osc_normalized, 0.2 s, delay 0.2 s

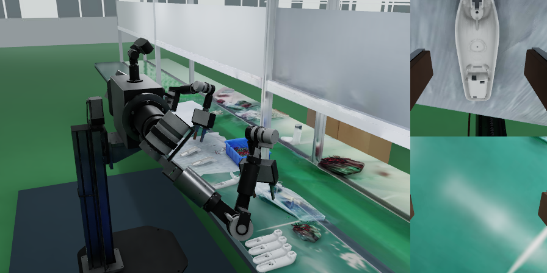R 402 -467 81, 25 1 -97, 62 -77 15, 74. L 398 265 78, -32 -12 -94, 34 -94 0, 52. Camera -337 -1654 842, 35 87 -34, 93 -38 0

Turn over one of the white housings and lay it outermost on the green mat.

[0.000, 0.000, 0.000, 0.000, 0.000, 0.000, -1.00, -0.035, -0.017, -0.111, 0.000, 0.000, 0.000, -0.38]
